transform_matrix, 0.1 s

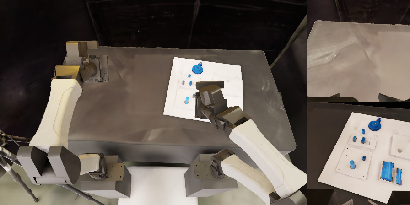R 219 -179 124, 72 5 -70, 6 -100 -1, 28. L 333 248 212, 72 0 -69, 0 -100 0, 73. Camera -145 14 821, 51 0 -86, -1 -100 -1
right matrix: 0.696 0.056 0.716 0.219 0.033 -0.998 0.046 -0.179 0.717 -0.008 -0.697 0.124; gripper: 0.028
left matrix: 0.693 0.003 0.721 0.333 0.004 -1.000 0.001 0.248 0.721 0.002 -0.693 0.212; gripper: 0.073

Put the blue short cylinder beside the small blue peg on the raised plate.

right matrix: 0.709 0.053 0.703 0.211 0.038 -0.999 0.038 -0.183 0.704 0.000 -0.710 0.117; gripper: 0.029
left matrix: 0.694 0.003 0.720 0.333 0.004 -1.000 0.001 0.248 0.720 0.002 -0.694 0.212
